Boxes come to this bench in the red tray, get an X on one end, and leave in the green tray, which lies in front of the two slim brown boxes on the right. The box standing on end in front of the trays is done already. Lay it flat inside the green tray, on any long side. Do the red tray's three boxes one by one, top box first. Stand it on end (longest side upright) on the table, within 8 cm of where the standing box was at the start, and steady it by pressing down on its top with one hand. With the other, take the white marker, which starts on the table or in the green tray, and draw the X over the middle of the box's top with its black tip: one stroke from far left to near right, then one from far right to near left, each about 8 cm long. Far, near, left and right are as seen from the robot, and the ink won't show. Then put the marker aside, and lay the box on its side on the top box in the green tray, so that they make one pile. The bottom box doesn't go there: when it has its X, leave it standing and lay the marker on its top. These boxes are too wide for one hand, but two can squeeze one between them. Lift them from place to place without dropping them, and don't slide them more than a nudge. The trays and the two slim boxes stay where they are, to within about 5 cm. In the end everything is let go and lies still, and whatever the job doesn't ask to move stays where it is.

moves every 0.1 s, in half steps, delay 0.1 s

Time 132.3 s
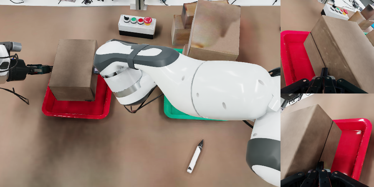C560 R458688381434564539575558531000e567592289 L421687382569558544573447456000e380552286

R479486491 L528494489
R479486491 L528494489
R479486491 L528494489
R479486491 L528494489
R488478476493498506500 L537484475491504498500
R499470461485500508500 L548474462485504499500
R511458444478500509500 L561462446478508501500
R516454437474498510500 L564458441473508500500
R514458439475498508500 L562462442473508500500
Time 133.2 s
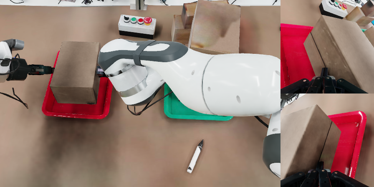C560 R464684373433567533574564521000e572583287 L426682375568565535573443462000e379549280

R514458439475498508500 L560462442476508502500
R514460437475500508500 L562462440474508502500
R514458439476500510500 L560462440473508500500
R515456441476500510500 L560462440473508500500
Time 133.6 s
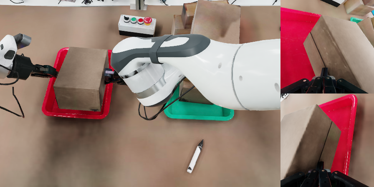C560 R471678362432569522572569508000e580571285 L434675366567571522574440470000e377546272

R516460437471502509500 L561466438469508501500
R512464446475500508500 L557470445474508502500
R512464446475500508500 L557472445474508502500
R513466443472502511500 L558474441469506501500
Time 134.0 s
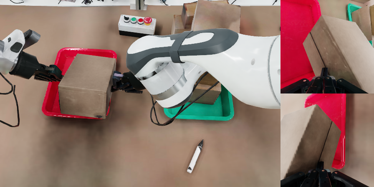C560 R477674351430570511570571493000e588562281 L440671356565576507575437479000e375545266

R509468451478502509500 L553476448474506502500
R510468454478502509500 L554476450474506502500
R510472446471504509500 L554482442468508504500
R506474457480502509500 L548484453476508502500
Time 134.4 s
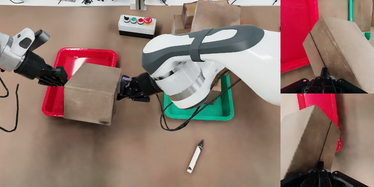C560 R484672340427569499567571476000e595557278 L447668347563577489576436490000e375545265

R510472463480502509500 L551488457476506502500
R511480452469504509500 L552494444468506504500
R520482438462504511500 L562496434460510505500
R523478449466508512500 L563494444460508505500
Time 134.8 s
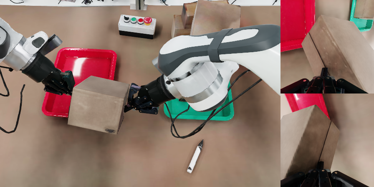C560 R489671331425566489564567463000e600554276 L453667340560575474578437499000e377545268

R517488449466508512500 L556504441460506505500
R517494451466508512500 L556510443462508505500
R516498455464506511500 L555512448462508505500
R515500459464508511500 L554514450460508505500
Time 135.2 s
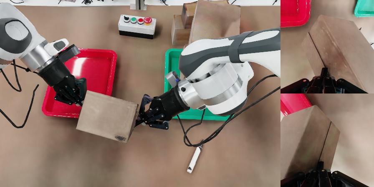C560 R497672317421556475558556441000e605551276 L462670328554567449582444513000e385550278

R513506462464508511500 L552520451460506505500
R514512464466508512500 L550526453462506505500
R511522471468508512500 L549532457466506504500
R506524480473508508500 L543532465470504503500
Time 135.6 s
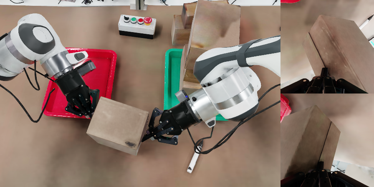C560 R503677307417543465553541426000e605552279 L468676320549553431585453524000e393557290

R499518488481506507500 L537524473476502502500
R491514498491504506500 L529518483485500499500
R487514507497504505500 L522516491
R486516510499504504500 L520516491498500499500
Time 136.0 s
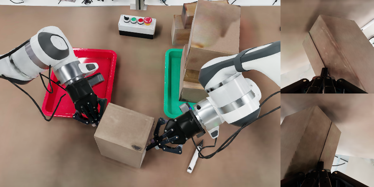C560 R506683304416538462551534421000e602555283 L470683317547546425586457527000e398564297

R486512510 L520514491
R486506512499504504500 L521508493498500499500
R485502514 L519506493
R484504512 L517508494
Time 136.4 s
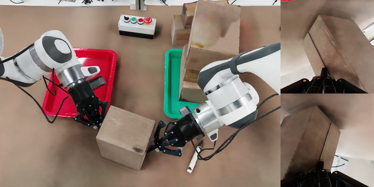C560 R506686303416537461551533420000e600557286 L471686317546545424586458527000e400566299

R484506512 L517510494
R484504512 L519508493
R485500514 L519502495
R487498513 L521498495
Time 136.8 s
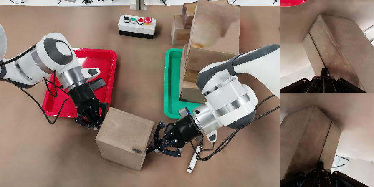C560 R505688303415536461551533420000e599558287 L470688317546545424586457527000e400567300

R487498513 L521496495
R487498513 L521496493
R487498513 L521496493
R487498513 L521496493
R487498513 L521496493
R487498513 L521496493
R506498507 L502496500
R525498500 L483496506
R550498492501500496514 L459478510506494499500
R565496480502496491505 L441462510514490497500
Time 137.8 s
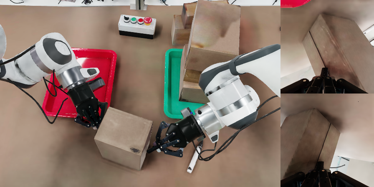C560 R510689303415537462550533420004e601557286 L468688318548545425585456529000e397564297

R544496487507492480506 L462438495525484494500
R521498495514490472500 L491434480530480495500
R501498498513492478500 L507458480522486497500
R505498497511494479506 L502458481520486497500
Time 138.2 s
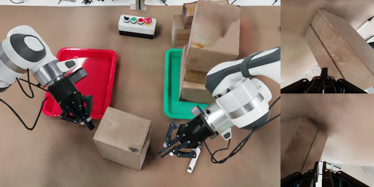C560 R516688301425553461560530426010e605552280 L463675316558555440580448529000e387552282

R518508500513492476506 L500450490523482494500
R511500502509492479505 L499452486521486495500
R503496497511492479505 L498448476522486497500
R516506500514492474505 L504452489524482496500
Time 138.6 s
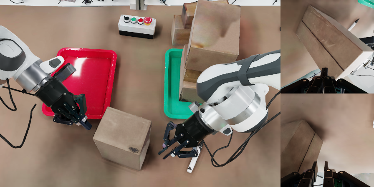C560 R519689301436566461568525431016e607550274 L463666314565560453575441529000e377545265

R513502501512494481505 L503454487519484495500
R507496494512494481505 L505452478519486495500
R519506502515494476505 L516452490523484494500
R513500501513494478500 L520454489520486497500
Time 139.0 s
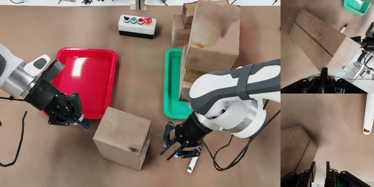C560 R522691302450580466575520437027e608549271 L466655313573562472568432527000e368543251

R507494494514494480500 L533484484510492500500
R519504502517492475500 L556512501504496501500
R515504501514494480500 L559514506
R511498495515494478508 L529518501
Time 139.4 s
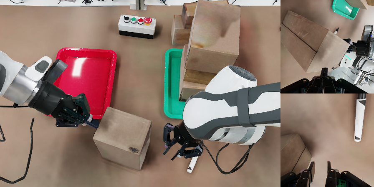C560 R523691300464589472580514442027e609548268 L475653311574564478568431526000e367543247

R521504503518494473508 L497526505
R523502501525492467510 L496528501
R522502497524492470500 L502518500
R534506504526492471506 L502508501
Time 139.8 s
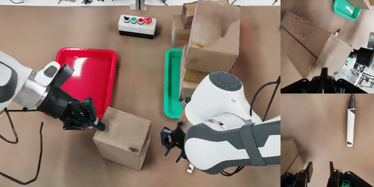C560 R527692300484597484585505448039e610547265 L475658311574563478567431527000e370543251

R536508506528492471500 L500512502
R539510501528494473500 L500514502
R544512502531496474500 L500514502
R544514504528498481500 L502510500
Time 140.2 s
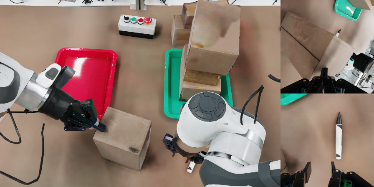C560 R535695301505600503588497452042e610547264 L475660311574563478567431526000e371543252

R540512503526498488500 L500510500
R533508500519498491500 L500510500
R523506501515500494500 L500510500
R518504500511500495500 L498508500
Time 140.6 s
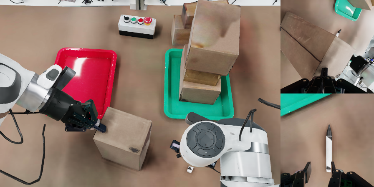C560 R542697301512598518588498452042e611547263 L475660311575563478567430527000e372543252

R515504501510500498500 L498508500
R515504501508500498500 L498508500
R513504501508500498500 L498508500
R512504499508500498500 L498508500
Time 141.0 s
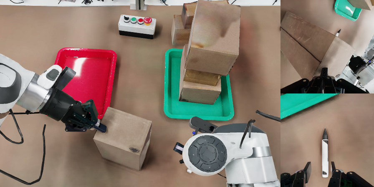C560 R545698301514596524588499452042e611547263 L475660311575563478567430527000e372543253

R514504499508500498500 L498508500
R508502500 L498508500
L498508500
L498508500
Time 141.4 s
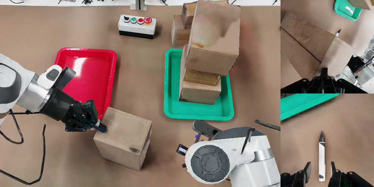C560 R547699302516595527587500451042e611547263 L475660311575563478567430527000e372543253

L498508500
L498508500
L498508500
L498508500
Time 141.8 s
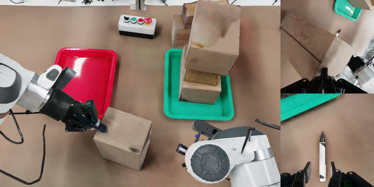C560 R547699301515595527588500452042e610547263 L475660311575563478567430527000e372543253

L498508500
L498508500
R502514501 L498508500
R505528505 L498508500
R507540511 L498508500
R503538514 L498508500
R501530512 L498508500
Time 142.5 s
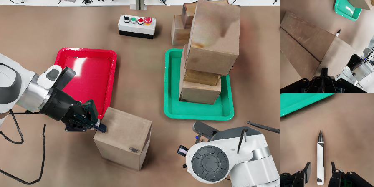C560 R548705302515595527588499452042e606548265 L475660311575563478567430527000e372543253

R500522508 L498508500
R502518508 L498508500
R500516508 L498508500
R500516508 L498508500
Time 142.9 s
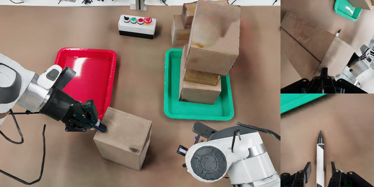C560 R549709303515595527588499452042e603550267 L475660311575563478567430527000e372543253

R500516508 L498508500
R502516508 L498508500
R501516506 L498508500
R499510504500502500460 L498508500
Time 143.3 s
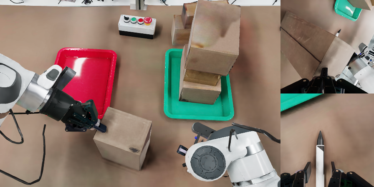C560 R549712304515595527588499452042e601551269 L475660311575563478567430527000e372543253

R499504504500502500460 L498508500
R499500502500500500462 L498508500
R500502502500500500472 L498508500
R500502502500500500481 L498508500
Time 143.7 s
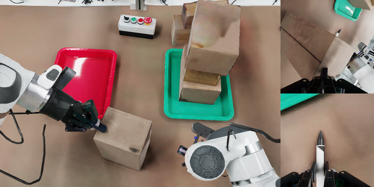C560 R549712304515595527587500451016e600552269 L475660311575563478567430527000e372543253

R500502502500500500484 L498508500
R500502502500500500484 L498508500
R500502502500500500484 L498508500
L498508500
L498508500
L498508500
L498508500
L498508500
L498508500
L498508500
L498508500
L498508500
L498508500
L498508500
L498508500
R500482500 L498508500
R500462500 L498508500
R492428502 L498508500
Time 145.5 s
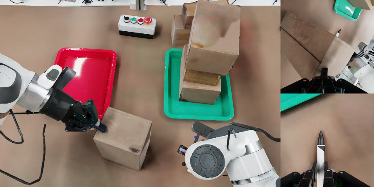C560 R549709305515595527587500451016e603550268 L475660311575563478567430527000e372543253

R486410503499502496490 L498508500
R477422506486500503490 L498508500
R470444505476496512490 L498508500
R458448514469494518490 L498508500
